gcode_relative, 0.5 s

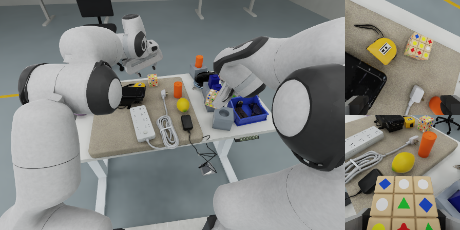R 467 -277 200, 30 40 -86, 81 -59 1, 57. L 712 34 209, 13 -13 -98, 41 -90 17, 77. Camera -119 -2 728, 69 -8 -72, -12 -99 0

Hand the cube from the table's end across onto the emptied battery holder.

T1 G91 G1 X1.5 Y-48.0 Z-31.9 A0.4 B0.0 C-2.3 S50.5
T2 G91 G1 X42.4 Y-13.9 Z-41.7 A9.1 B-7.2 C-12.2 S78.0
